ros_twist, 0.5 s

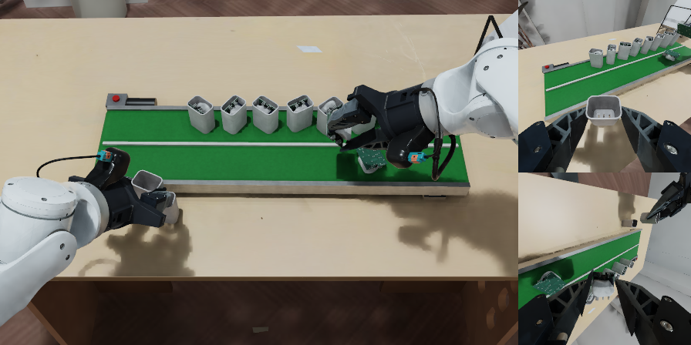R 562 -87 154, 27 67 -70, 6 71 70, 34. L 485 199 111, 66 -30 -69, -41 -91 0, 42. Camera 3 -3 869, 57 4 -82, 4 -100 -2

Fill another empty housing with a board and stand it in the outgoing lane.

right_twist: {linear: {x: -0.015, y: 0.092, z: 0.036}, angular: {x: 0.30, y: 0.50, z: -0.38}}
right_gripper: {position: 0.000}
left_twist: {linear: {x: 0.024, y: -0.038, z: 0.016}, angular: {x: 0.00, y: 0.00, z: -0.59}}
left_gripper: {position: 0.000}
